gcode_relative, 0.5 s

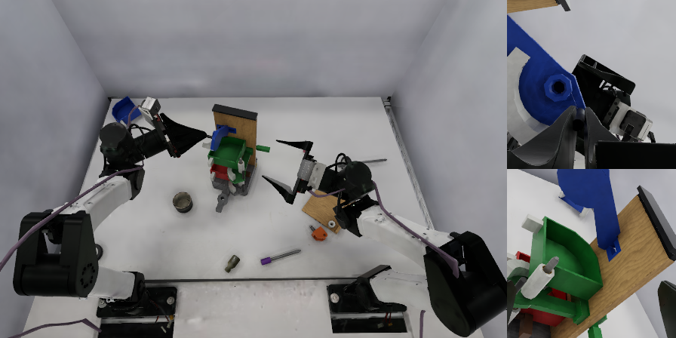R 286 -54 255, 33 93 14, 73 -34 60, 92. L 346 127 284, 49 -87 6, -13 -1 99, 7. Camera -109 9 852, 53 -2 -85, -2 -100 1

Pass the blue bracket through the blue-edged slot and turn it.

T1 G91 G1 X0.0 Y0.0 Z0.0 A0.0 B0.0 C0.0 S92.5
T2 G91 G1 X-2.2 Y-6.8 Z1.5 A6.1 B-1.8 C0.1 S0.0
